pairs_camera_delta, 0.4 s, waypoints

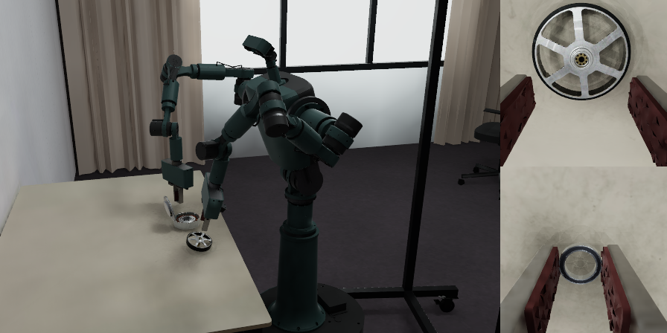R -275 125 1996, 0 94 34, 68 25 -69, 20. L -148 181 1681, -26 85 47, 15 51 -84, 45. Base. Camera 844, 0 -94 -34

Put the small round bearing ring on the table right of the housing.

R: position x=-1 y=+19 z=+8 rotation rx=+0.5 ry=+0.1 rz=+0.3 grip=-12 | L: position x=+0 y=+0 z=+0 rotation rx=+0.1 ry=-0.1 rz=+0.3 grip=+1
